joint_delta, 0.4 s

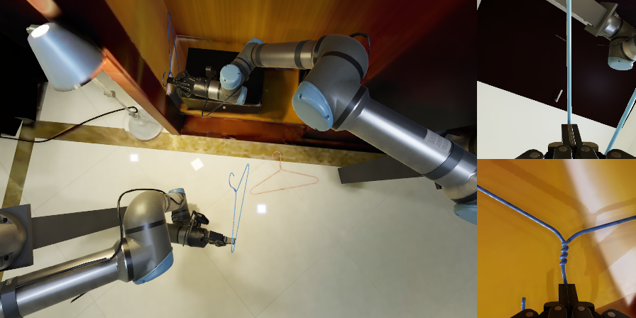R joints -226 7 36 -41 68 -69, 520 188 397, 42 91 -7, -36 10 -93, 3. L joints -176 -213 -55 107 72 -122, -166 47 383, -21 -93 31, 50 17 85, 2. Camera 8 3 1303, 15 -4 -99, -18 -98 1

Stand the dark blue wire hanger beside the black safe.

R492569395537492499497 L500500500500500500498
